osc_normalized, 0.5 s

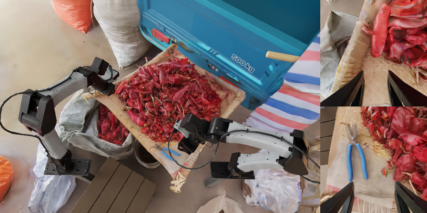R 88 -148 605, 7 38 -92, 81 -56 -17, 60. L 385 232 586, 34 -19 -92, -50 -87 -1, 36. Camera -193 -25 1428, 50 -1 -87, 2 -100 3

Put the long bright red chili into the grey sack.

[-0.085, 0.119, -0.084, 0.008, 0.022, 0.096, -0.21, 0.007, -0.002, -0.006, -0.009, -0.001, 0.002, 0.26]
